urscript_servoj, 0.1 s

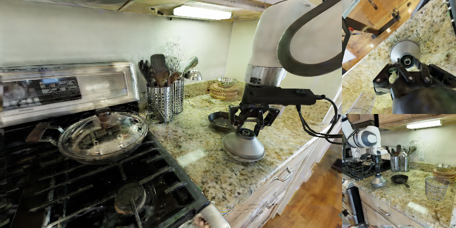R joints -12 0 25 -150 -1 151 49, 423 100 84, 0 0 -100, 57 82 0, 56. Camera 202 502 355, 78 -42 -46, -47 -88 -1
servoj([-0.2069, 0.0022, 0.4414, -2.6193, -0.0182, 2.6370, 0.8522])
rq_move(92)

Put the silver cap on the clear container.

servoj([-0.2087, -0.0367, 0.4421, -2.6099, 0.0247, 2.5874, 0.8144])
rq_move(210)
